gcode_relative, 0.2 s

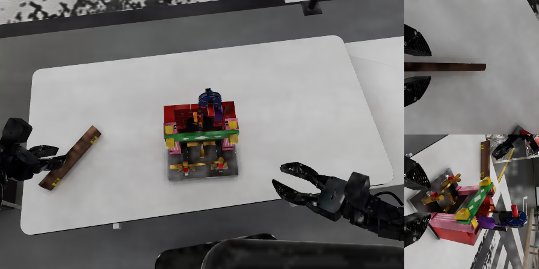R 260 -169 211, 62 63 -46, 72 -70 0, 33. L 469 436 98, 35 -35 -87, -72 -69 -1, 31. Camera 141 58 925, 35 -7 -93, -19 -98 0

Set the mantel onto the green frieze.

T1 G91 G1 X0.0 Y0.0 Z0.0 A0.0 B0.0 C0.0 S33.5
T2 G91 G1 X2.9 Y-3.8 Z-16.1 A-0.1 B0.1 C0.0 S31.7
